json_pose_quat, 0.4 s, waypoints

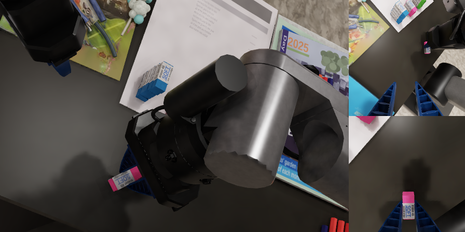R 270 21 34, -1 -1 -100, -68 -73 2, 17. L 308 192 175, 6 -56 -83, -65 -65 39, 28. Camera 34 275 708, 43 -36 -83, 25 -83 49
{"right": {"position": [0.270, 0.021, 0.034], "rotation": [0.008, 0.931, -0.364, -0.004], "gripper": 0.017}, "left": {"position": [0.308, 0.192, 0.175], "rotation": [0.265, 0.899, -0.322, 0.129], "gripper": 0.028}}

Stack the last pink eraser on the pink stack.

{"right": {"position": [0.303, 0.012, 0.068], "rotation": [0.004, 0.741, -0.671, -0.001], "gripper": 0.010}, "left": {"rotation": [0.266, 0.900, -0.322, 0.128]}}
